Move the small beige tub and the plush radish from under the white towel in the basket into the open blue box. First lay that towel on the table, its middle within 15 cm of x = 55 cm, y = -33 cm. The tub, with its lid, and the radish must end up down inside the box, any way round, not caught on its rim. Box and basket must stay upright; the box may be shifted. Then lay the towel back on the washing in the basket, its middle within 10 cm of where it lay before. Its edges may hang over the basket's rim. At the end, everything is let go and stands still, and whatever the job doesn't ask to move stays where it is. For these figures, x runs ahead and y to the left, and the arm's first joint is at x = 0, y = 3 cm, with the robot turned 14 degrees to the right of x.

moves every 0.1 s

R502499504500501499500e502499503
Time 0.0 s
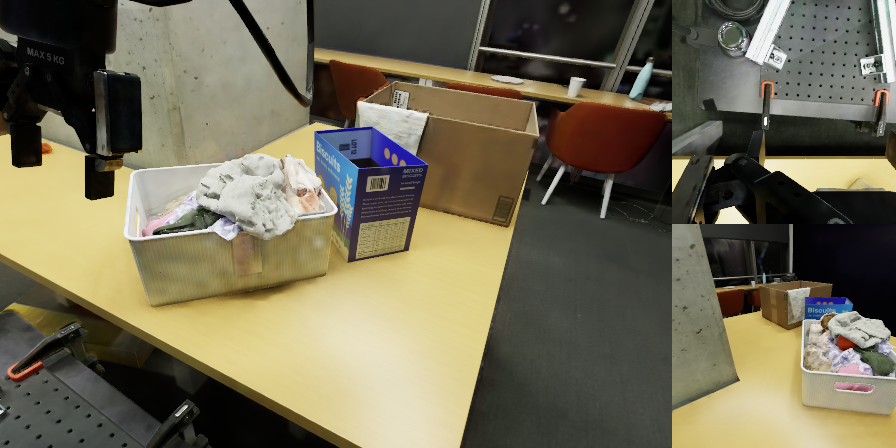C531 R443545328484597481410494543088e376458252

R509495515500504498500e507497511
R519491532500509495500e516493524
R529486554500514492500e526491540
R537485575500519491500e536490556
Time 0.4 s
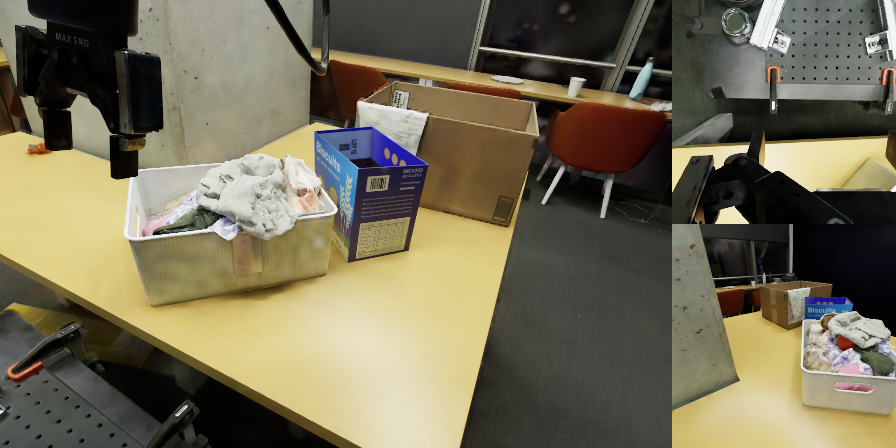C531 R449542336489598483414499551088e380457257

R541487594501523490500e544492571
R542493610502525491500e550497582
R540500621503527492500e553505590
R536507626505528493500e553513593
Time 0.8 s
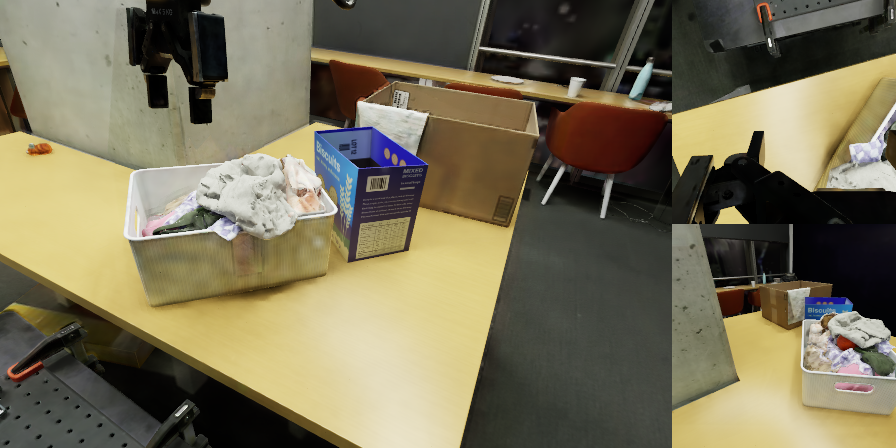C531 R460539365497599488428506570088e391456277

R531513627506528495500e551522592
R525518621507526497500e546529586
R519520610507524498500e540533578
R513520596507522499500e533534567
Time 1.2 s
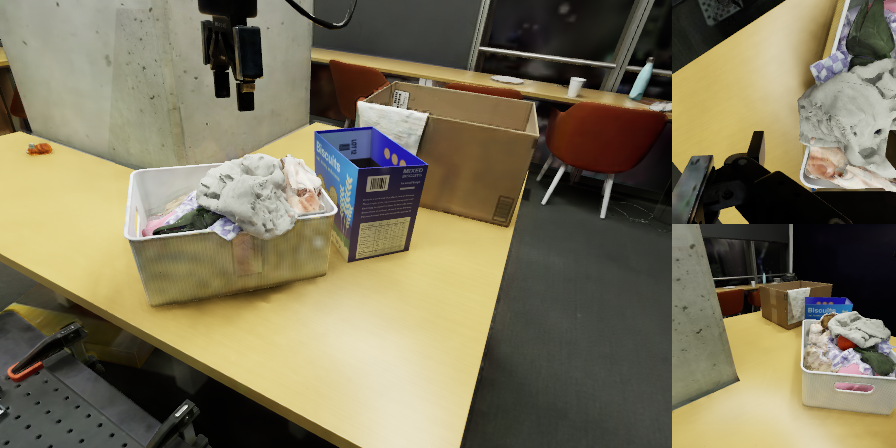C531 R467544398501600495448505585088e403462299

R508517577506518500500e525531553
R505510555505513501500e517523537
R503503533503509501500e511515522
R502498518502506501500
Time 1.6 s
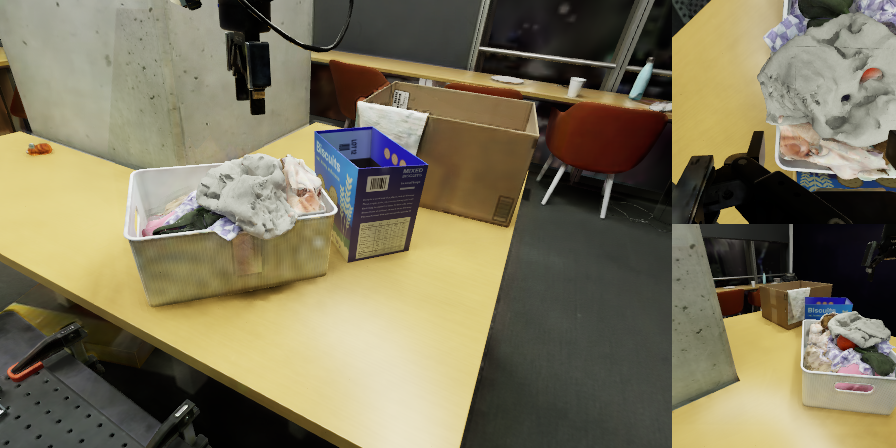C531 R469549414501600499458502591088e408469310

R499496509502504502500
R498495504501503502500
R497497502501502502500
R497498501
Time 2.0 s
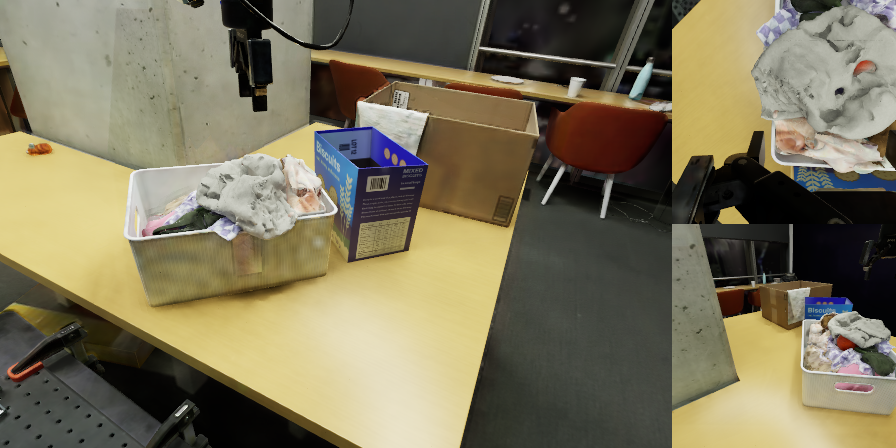C531 R469548416502600500459501591088e409469311

R497499500
R498499499
hold
hold
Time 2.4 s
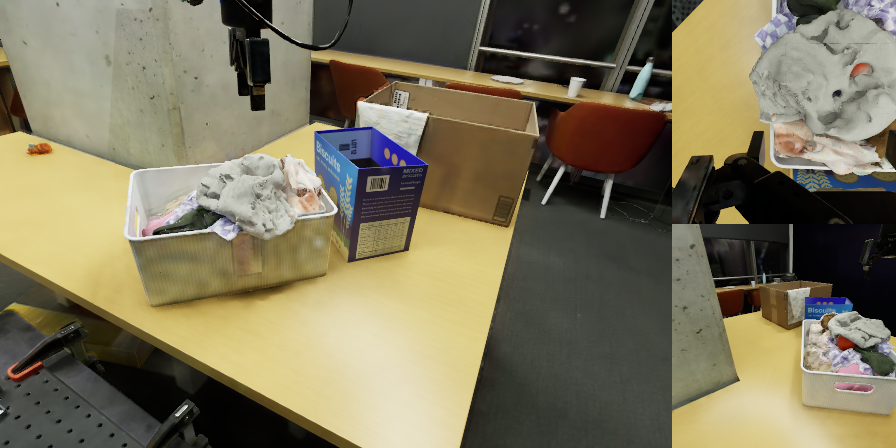C531 R469548416500600500460500592088e409469311

hold
hold
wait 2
R497514499
R494527497
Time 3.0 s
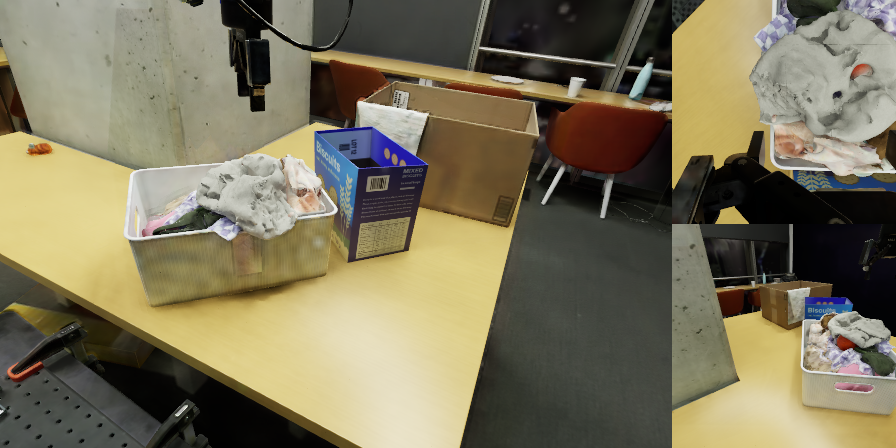C531 R468549415500600499460500592088e409470312

R492540496
R490548495
R490548495
R490548494
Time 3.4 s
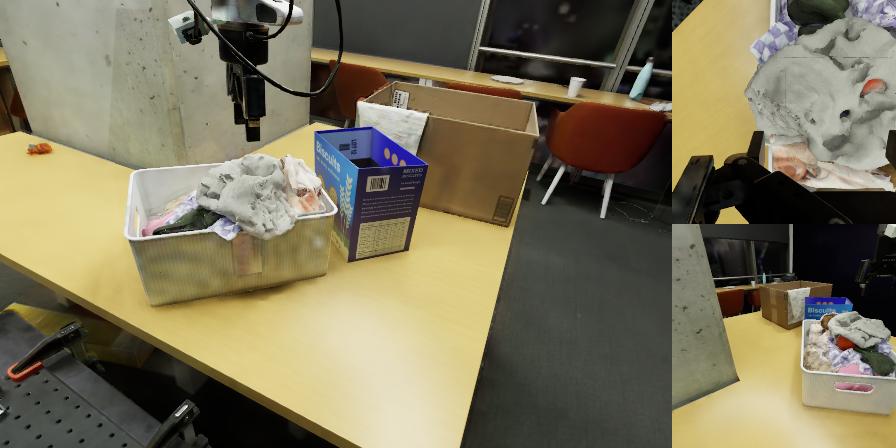C531 R466562415498600498460501592088e410470313

R490546494
R492535494
R493531495
R495527496
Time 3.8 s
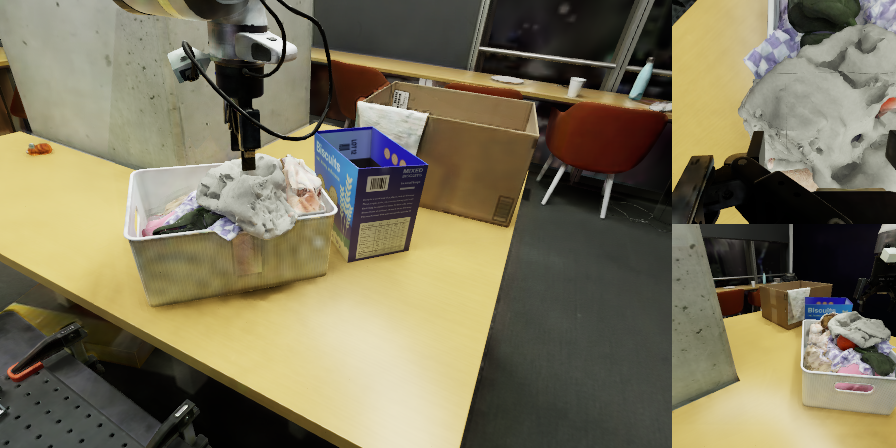C531 R464574414498600498460501592088e410471314

R496519497
R497519498
R498518498
R498518498
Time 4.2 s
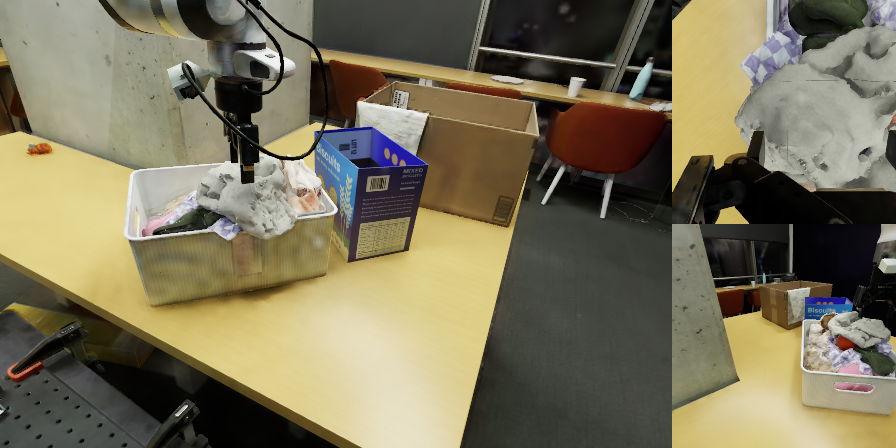C531 R464579413498600499461501592088e411472315

R498516499
R498513499
R499512499
R499511499
